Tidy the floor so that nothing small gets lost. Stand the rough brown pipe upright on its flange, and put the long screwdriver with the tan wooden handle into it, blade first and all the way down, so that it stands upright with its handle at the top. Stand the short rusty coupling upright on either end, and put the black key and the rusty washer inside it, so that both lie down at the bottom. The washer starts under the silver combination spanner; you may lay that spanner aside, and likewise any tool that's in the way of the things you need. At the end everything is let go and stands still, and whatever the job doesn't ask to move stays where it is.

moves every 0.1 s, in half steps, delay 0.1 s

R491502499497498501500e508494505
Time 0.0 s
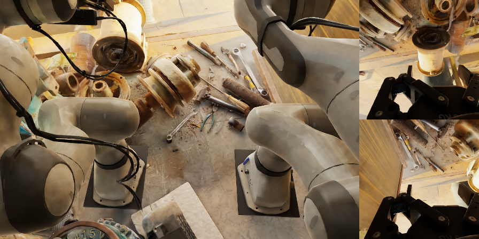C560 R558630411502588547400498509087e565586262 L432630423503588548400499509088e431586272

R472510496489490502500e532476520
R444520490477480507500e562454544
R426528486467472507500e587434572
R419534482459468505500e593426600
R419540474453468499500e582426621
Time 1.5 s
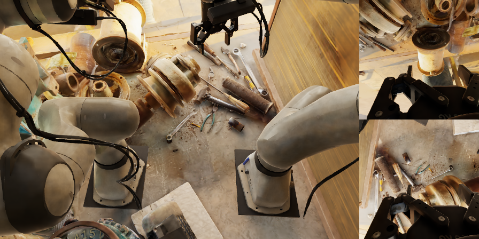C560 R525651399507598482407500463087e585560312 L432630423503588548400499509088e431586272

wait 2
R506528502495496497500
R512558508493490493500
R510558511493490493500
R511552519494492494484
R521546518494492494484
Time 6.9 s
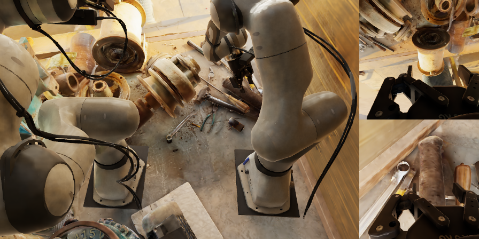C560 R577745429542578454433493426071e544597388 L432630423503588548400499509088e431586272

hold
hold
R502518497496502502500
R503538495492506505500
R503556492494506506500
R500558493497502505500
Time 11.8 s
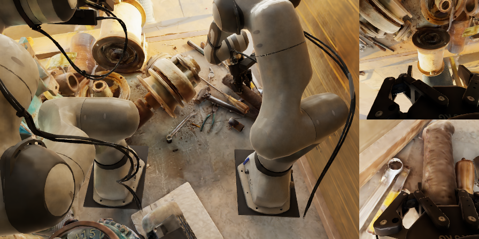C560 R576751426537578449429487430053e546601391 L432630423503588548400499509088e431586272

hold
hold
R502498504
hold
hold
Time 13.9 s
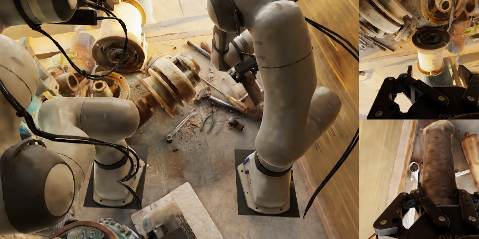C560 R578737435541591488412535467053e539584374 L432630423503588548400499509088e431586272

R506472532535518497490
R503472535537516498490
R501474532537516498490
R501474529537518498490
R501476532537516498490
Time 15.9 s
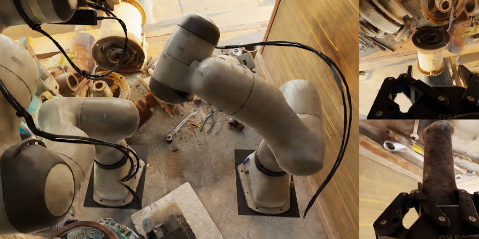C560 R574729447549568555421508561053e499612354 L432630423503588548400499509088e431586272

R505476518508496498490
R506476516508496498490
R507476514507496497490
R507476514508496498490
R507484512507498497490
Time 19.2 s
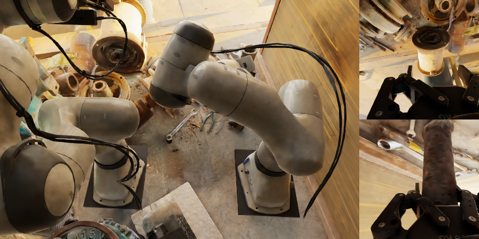C560 R575731449549565558420506560062e497618356 L432630423503588548400499509088e431586272

R500500500500500500509
hold
hold
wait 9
R498500499500500500513
R498500499500500500513
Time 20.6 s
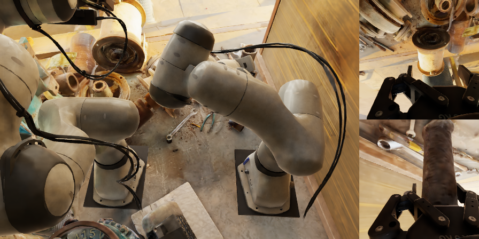C560 R575731449549565558420506560072e497618355 L432630423503588548400499509088e431586272

R498500499500500500511
hold
R481478481
R463458465
R459452460497498498500
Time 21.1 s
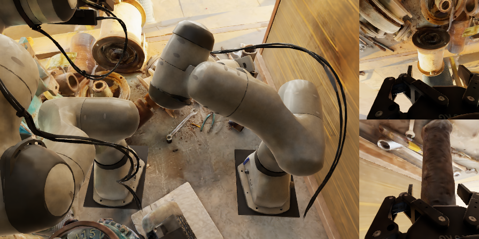C560 R573729447548565559420505560084e497616354 L432630423503588548400499509088e431586272

R470466469492496497500
R489486484483490496500
R491494485473484494500
R488502478467482496469
R486508474466480497469
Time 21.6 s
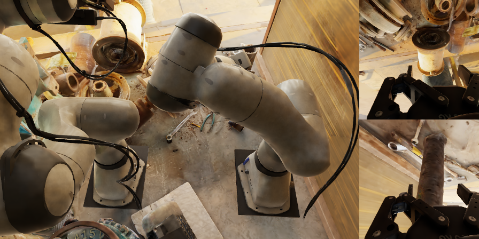C560 R566724440546571553416517551083e500603344 L432630423503588548400499509088e431586272

R488518471466478497471
R491520473468478498480
R488522474468476498490
R486526474468476501500
R486526474470476502500
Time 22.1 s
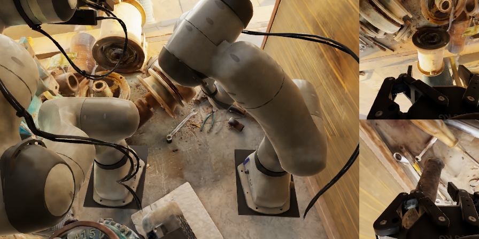C560 R562728432539584538408531525053e511589350 L432630423503588548400499509088e431586272

R489524476470474502500
R488524478472472503500
R487524480473472504500
R488522485475470505500
R487520487475468505500
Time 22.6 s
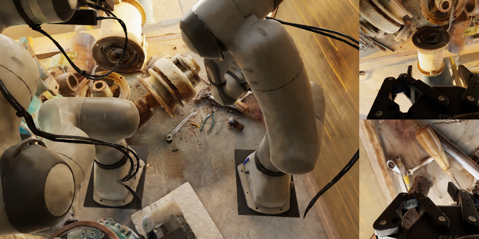C560 R559735426529593524405532493054e525582359 L432630423503588548400499509088e431586272

R488516490477468507500
R491514492478468505500
R492514495480468506500
R491514496480468509500
R494514498482468510500
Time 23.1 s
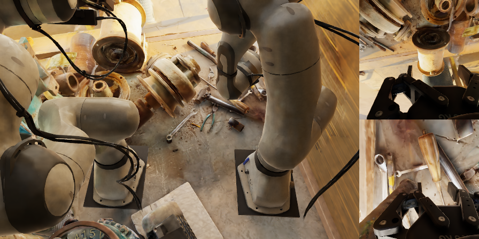C560 R556739422520597512412523460054e540578367 L432630423503588548400499509088e431586272

R497512501482466510500
R496510502488480507500
R496510502491486506500
R497512501490482505500
R498510499492486505500
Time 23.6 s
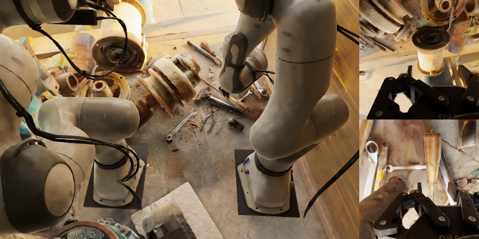C560 R556742422512599503422512439054e554577373 L432630423503588548400499509088e431586272

R503504507496494502500
hold
R496502500
R503500502
hold
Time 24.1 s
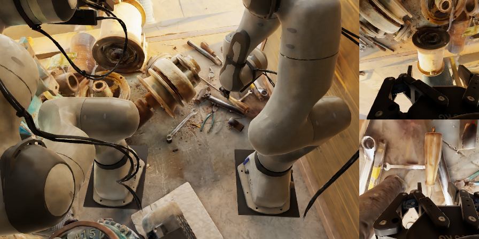C560 R556743422511599501424509435054e557578375 L432630423503588548400499509088e431586272

hold
hold
R505528496
R508554491499502502500
R509550494
R504534500
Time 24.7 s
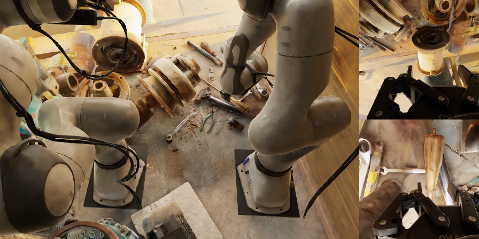C560 R557749420510600500424508435054e556582379 L432630423503588548400499509088e431586272

R505522503
R504524498
R502524501
R501506503503500499460
R502498501503500499460
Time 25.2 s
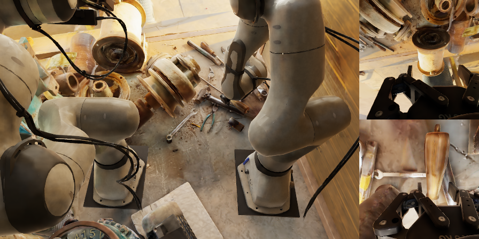C560 R558755421510600500424508436053e554588384 L432630423503588548400499509088e431586272

R499500497500500500460
R501500498500500500460
R500500500500500500466
R500500500500500500467
R500500500500500500467
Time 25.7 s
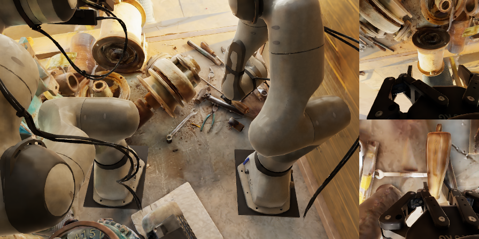C560 R558755421510600501424508436032e554588384 L432630423503588548400499509088e431586272

R500500500500500500467
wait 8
R497486501
R497474501
R494460501
R494456498
R497474498
R499490497
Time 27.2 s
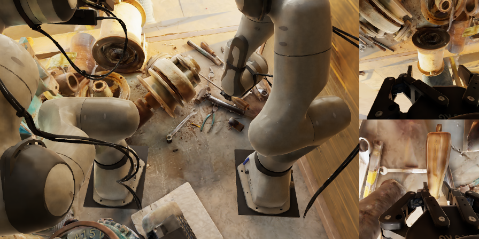C560 R557748421510599501424508436032e555583380 L432630423503588548400499509088e431586272

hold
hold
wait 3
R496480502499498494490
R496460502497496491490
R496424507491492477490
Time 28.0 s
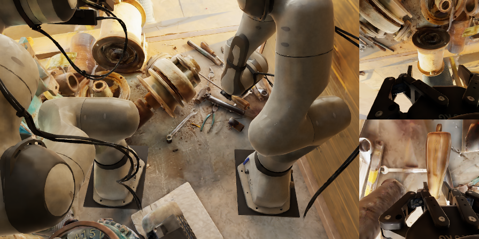C560 R556746421511599501425509435032e556580377 L432630423503588548400499509088e431586272

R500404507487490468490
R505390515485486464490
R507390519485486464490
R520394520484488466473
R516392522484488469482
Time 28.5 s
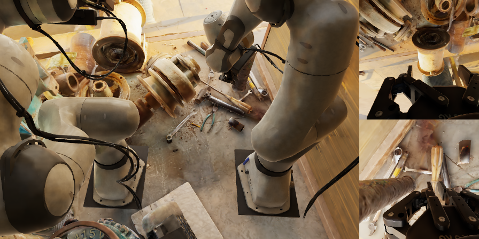C560 R557721425538592492437520425014e555568360 L432630423503588548400499509088e431586272

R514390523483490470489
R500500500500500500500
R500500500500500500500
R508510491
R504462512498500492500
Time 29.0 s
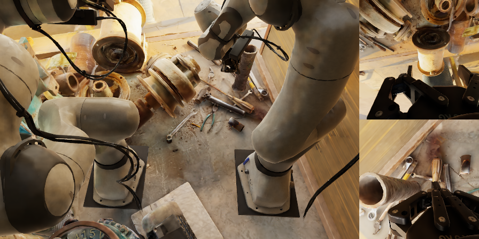C560 R560709427549587489443522421000e555566356 L432630423503588548400499509088e431586272

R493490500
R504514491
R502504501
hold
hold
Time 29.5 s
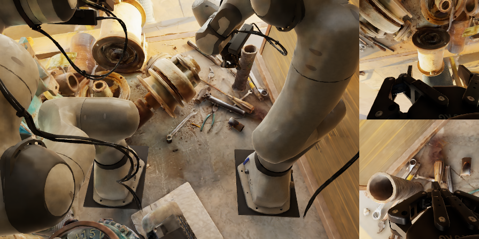C560 R559706428550586488443522421000e556566354 L432630423503588548400499509088e431586272

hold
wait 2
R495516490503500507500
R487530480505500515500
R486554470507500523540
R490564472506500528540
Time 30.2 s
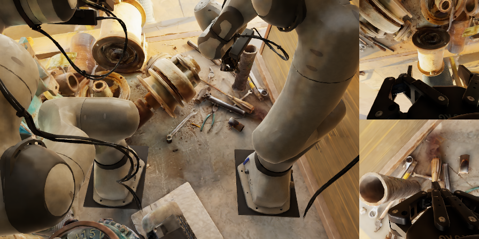C560 R558710425544589491442520421001e556566354 L432630423503588548400499509088e431586272

R493562477505500525540
R499564483505502522539
R502566489509502520531
R505576492510500521522
R514576497511500519514
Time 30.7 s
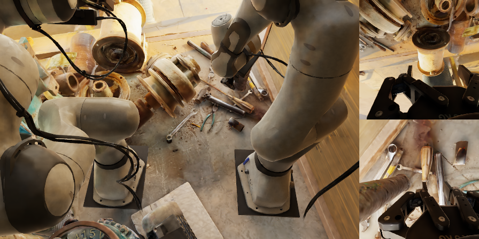C560 R557727420525597496438513423040e557568360 L432630423503588548400499509088e431586272

R517566504512500515505
R519554507511500512500
R512542503511502509500
R506524502506502506500
R505520503505500503500
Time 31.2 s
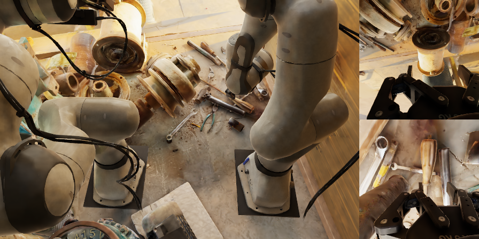C560 R560741420514599505436513424049e554577372 L432630423503588548400499509088e431586272

R504518505505500503500
R506524506506500506500
R505522503504500505500
R506516506504500505500
R505514503504500505500
